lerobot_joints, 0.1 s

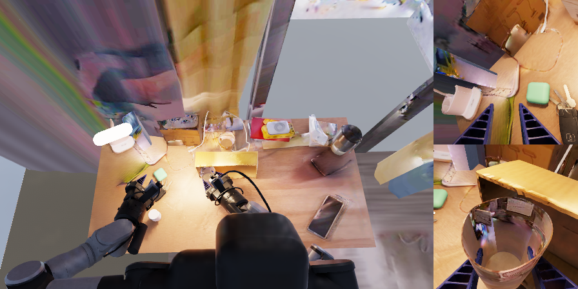R joints -16 -13 47 -90 17 24 -60, 409 87 71, 72 57 -39, 63 -77 5, 52. L joints 8 89 -35 -131 -33 37 28, 373 320 177, 84 -16 -53, -50 -63 -60, 30. Camera 67 40 1239, 39 1 -92, -2 -100 -2
{"right_j1.pos": -15.8, "right_j2.pos": -12.7, "right_j3.pos": 47.0, "right_j4.pos": -90.2, "right_j5.pos": 17.4, "right_j6.pos": 23.9, "right_j7.pos": -60.0, "right_grip.pos": 50, "left_j1.pos": 7.8, "left_j2.pos": 88.6, "left_j3.pos": -35.3, "left_j4.pos": -131.4, "left_j5.pos": -32.9, "left_j6.pos": 36.9, "left_j7.pos": 28.3, "left_grip.pos": 29}

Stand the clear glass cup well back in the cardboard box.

{"right_j1.pos": -20.3, "right_j2.pos": -12.7, "right_j3.pos": 46.7, "right_j4.pos": -85.3, "right_j5.pos": 15.5, "right_j6.pos": 22.3, "right_j7.pos": -58.9, "right_grip.pos": 10, "left_j1.pos": 7.8, "left_j2.pos": 88.6, "left_j3.pos": -35.3, "left_j4.pos": -131.4, "left_j5.pos": -32.9, "left_j6.pos": 36.9, "left_j7.pos": 28.3, "left_grip.pos": 29}
